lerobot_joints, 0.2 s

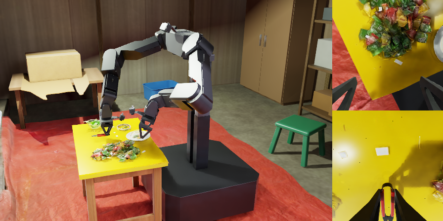R joints -71 9 119 -70 37 51 -21, 549 -62 33, 2 -1 -100, 7 100 -1, 21. L joints 41 -57 -88 126 61 47 -49, 408 214 131, 30 -14 -94, -43 -90 0, 99. Torso joints 164. Base. Camera 835 1691 807, -33 -88 -34, -94 35 0
{"right_j1.pos": -70.5, "right_j2.pos": 8.6, "right_j3.pos": 119.3, "right_j4.pos": -69.8, "right_j5.pos": 37.1, "right_j6.pos": 51.5, "right_j7.pos": -20.8, "right_grip.pos": 21, "left_j1.pos": 40.8, "left_j2.pos": -56.9, "left_j3.pos": -87.7, "left_j4.pos": 125.7, "left_j5.pos": 61.0, "left_j6.pos": 47.0, "left_j7.pos": -48.7, "left_grip.pos": 99, "t1.pos": 164.0, "forward.pos": 0.0, "left.pos": 0.0, "turn_left.pos": 0.0}

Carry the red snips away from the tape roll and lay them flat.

{"right_j1.pos": -68.8, "right_j2.pos": 8.8, "right_j3.pos": 117.1, "right_j4.pos": -69.8, "right_j5.pos": 38.6, "right_j6.pos": 52.1, "right_j7.pos": -21.4, "right_grip.pos": 14, "left_j1.pos": 40.8, "left_j2.pos": -56.9, "left_j3.pos": -87.7, "left_j4.pos": 125.7, "left_j5.pos": 61.0, "left_j6.pos": 47.0, "left_j7.pos": -48.7, "left_grip.pos": 100, "t1.pos": 164.0, "forward.pos": 0.0, "left.pos": 0.0, "turn_left.pos": 0.0}
